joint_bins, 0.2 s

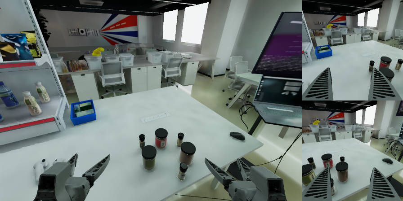R joints -127 4 9 -163 5 -16 6, 348 -268 263, 93 -2 -36, -2 -100 1, 119. L joints 127 -3 -8 -164 -4 16 -7, 354 252 277, 94 -2 -33, -2 -100 -1, 119. Base. Camera 46 26 716, 87 -1 -50, 0 -100 1

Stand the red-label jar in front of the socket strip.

128 128 128 128 128 128 128 253 128 128 128 128 128 128 128 252 134 123 130
